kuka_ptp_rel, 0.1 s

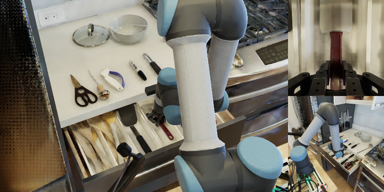R joints -196 -46 130 -184 -88 -14, 500 8 -117, 18 -1 -98, -3 -100 0, 18. Camera -374 508 982, 65 -32 -69, -44 -90 0

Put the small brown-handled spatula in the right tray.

PTP_REL {A1 0.06, A2 0.27, A3 0.13, A4 -0.92, A5 -0.04, A6 0.06}
GRIP(0.1)
